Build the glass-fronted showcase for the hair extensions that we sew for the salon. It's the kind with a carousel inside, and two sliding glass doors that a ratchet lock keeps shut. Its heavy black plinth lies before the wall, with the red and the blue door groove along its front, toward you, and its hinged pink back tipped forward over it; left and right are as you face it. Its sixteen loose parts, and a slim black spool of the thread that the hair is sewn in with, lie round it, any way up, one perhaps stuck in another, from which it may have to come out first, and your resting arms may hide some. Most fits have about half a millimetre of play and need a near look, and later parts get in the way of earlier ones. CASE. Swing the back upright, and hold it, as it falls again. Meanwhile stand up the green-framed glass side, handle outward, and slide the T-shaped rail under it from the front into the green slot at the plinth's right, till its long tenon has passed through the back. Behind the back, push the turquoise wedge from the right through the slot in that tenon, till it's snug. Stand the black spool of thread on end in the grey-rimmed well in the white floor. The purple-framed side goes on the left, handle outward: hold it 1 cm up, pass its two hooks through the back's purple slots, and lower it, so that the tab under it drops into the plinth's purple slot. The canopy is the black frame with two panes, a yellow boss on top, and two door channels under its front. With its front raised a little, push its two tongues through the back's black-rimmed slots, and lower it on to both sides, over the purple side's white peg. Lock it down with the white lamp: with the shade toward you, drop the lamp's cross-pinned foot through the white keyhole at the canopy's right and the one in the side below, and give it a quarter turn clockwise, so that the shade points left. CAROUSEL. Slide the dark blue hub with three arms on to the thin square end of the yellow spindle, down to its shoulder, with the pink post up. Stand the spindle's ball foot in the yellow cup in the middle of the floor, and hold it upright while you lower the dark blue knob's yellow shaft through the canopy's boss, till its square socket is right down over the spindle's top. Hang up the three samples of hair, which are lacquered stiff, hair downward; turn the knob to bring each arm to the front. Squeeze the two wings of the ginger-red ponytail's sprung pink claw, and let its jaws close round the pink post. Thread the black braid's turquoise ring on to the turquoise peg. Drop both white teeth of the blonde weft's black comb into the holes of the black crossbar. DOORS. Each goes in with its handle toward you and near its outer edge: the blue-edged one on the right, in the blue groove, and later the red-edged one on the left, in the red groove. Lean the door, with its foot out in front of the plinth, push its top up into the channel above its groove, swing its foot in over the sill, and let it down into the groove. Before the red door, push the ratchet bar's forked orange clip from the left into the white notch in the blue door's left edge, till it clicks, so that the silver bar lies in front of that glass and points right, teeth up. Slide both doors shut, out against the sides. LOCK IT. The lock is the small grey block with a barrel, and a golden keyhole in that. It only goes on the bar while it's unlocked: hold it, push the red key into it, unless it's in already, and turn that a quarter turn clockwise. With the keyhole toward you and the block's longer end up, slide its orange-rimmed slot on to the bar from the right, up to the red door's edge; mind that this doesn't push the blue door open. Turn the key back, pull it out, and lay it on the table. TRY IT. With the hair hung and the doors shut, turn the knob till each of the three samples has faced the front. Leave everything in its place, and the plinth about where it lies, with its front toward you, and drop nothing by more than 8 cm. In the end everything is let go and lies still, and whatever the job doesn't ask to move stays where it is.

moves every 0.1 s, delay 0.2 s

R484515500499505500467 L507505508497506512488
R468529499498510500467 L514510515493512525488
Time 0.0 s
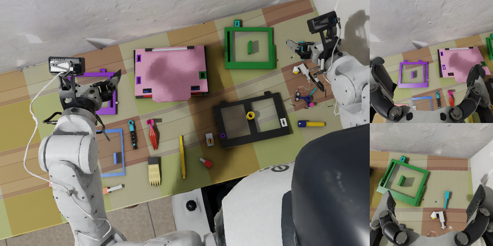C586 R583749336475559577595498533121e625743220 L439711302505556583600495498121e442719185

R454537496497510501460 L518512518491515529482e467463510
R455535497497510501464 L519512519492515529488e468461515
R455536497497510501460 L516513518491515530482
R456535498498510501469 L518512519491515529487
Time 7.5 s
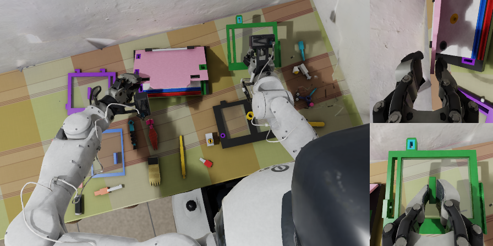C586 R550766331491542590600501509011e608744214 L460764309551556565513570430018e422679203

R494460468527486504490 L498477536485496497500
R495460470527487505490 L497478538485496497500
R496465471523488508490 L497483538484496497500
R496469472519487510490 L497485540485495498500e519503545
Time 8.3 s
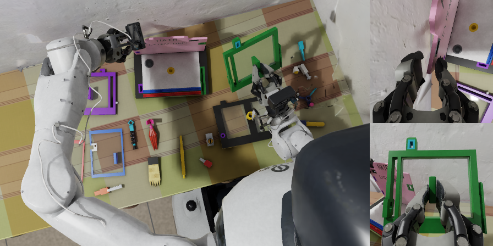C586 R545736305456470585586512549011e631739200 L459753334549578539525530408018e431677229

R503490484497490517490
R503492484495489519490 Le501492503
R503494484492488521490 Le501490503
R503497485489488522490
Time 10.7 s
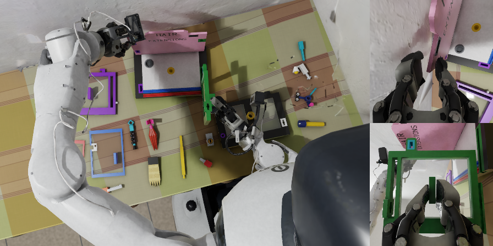C586 R516771291432504573503600498011e621742204 L458753334549578539526529408018e434669235

R499498501 Le502494503
R499498501
R499498501
hold
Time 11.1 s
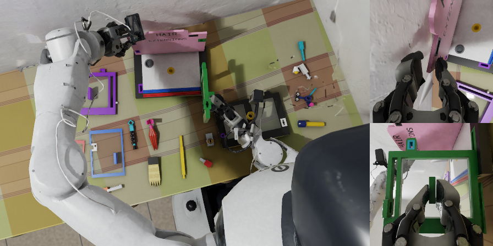C586 R516771292432504573503600498011e620743205 L459753334549578539526530408018e435668235

hold
hold
hold
hold
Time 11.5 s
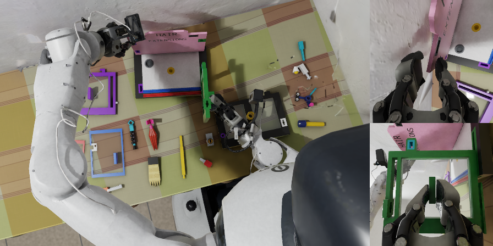C586 R516771292432504573503600498011e620743205 L458753334549578539526529408018e435668235

hold
R500500502
R499501504
R499502505
R500503506
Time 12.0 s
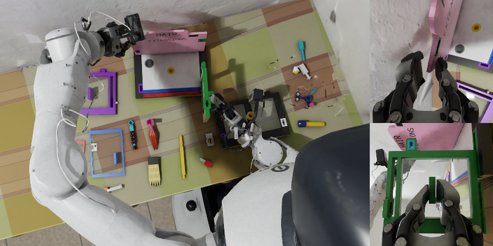C586 R516771293432504573503600498011e620743206 L458753334549578539526529408018e435668235

R500502505
R500501503
R500501502
R501501503
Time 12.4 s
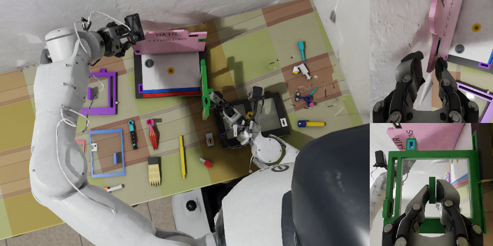C586 R515771294432504573503600498011e619743207 L458753334549578539526529408018e435668235

R501501503
R500501502
R501501502
R502501502
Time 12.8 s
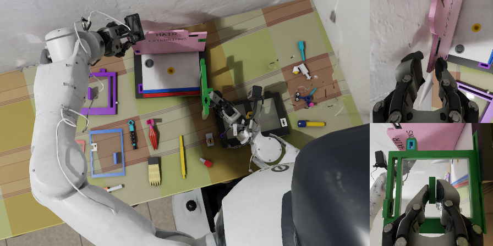C586 R515771295431504573503600498011e619743207 L458753334549578539526529408018e435668235

R502501503
R502501503
R501501505
R501501507
R502501506
R503502505
R504503505
R504503505
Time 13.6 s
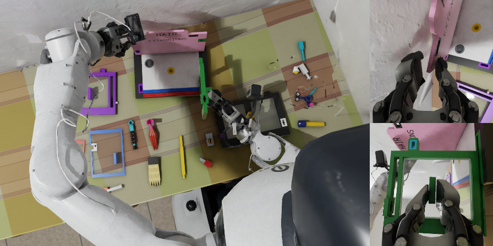C586 R514771295431503572502600498011e618743208 L458753334549578539526529408018e435668235

R504503505
R504503505
R504503505
R504503505
R504503505
R504503505
R504503505
R504503504
R504503504
R504503502
R504503500
R504503497
R504503495
R502503497
R501503499
